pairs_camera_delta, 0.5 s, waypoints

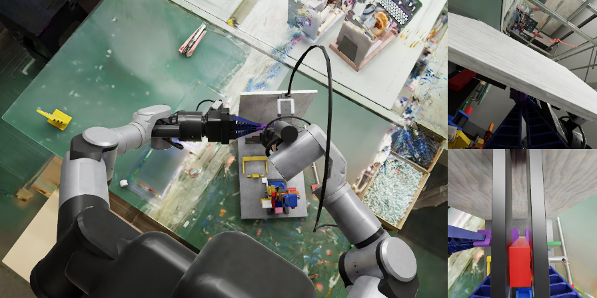R 158 -42 1020, -2 -24 97, 100 -4 1, 30. L 96 -64 1029, 100 -3 0, -2 -73 -69, 8. Camera 1130, 0 -28 -96

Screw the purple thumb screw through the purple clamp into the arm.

R: rotation rx=+0.1 ry=+0.1 rz=+0.0 grip=+20 | L: position x=+0 y=+0 z=+0 rotation rx=-0.6 ry=-0.6 rz=+0.2 grip=-8
